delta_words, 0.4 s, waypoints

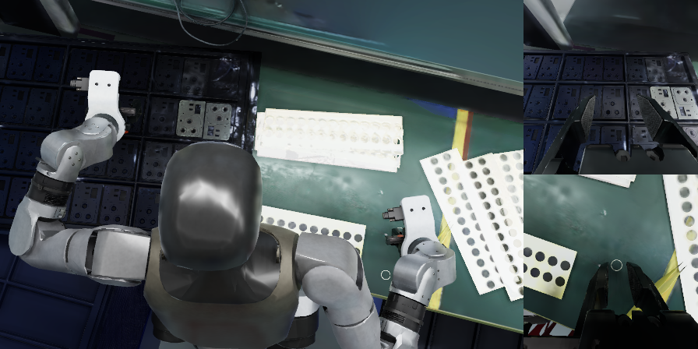R 255 1132 232, -8 86 50, 99 1 14, 24. L -254 1052 457, 5 70 71, 100 0 -8, 57. Camera 1151, 0 96 29, 100 0 0

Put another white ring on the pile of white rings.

R left 1 down 7 tipaway 0 close 1 L tipaway 0
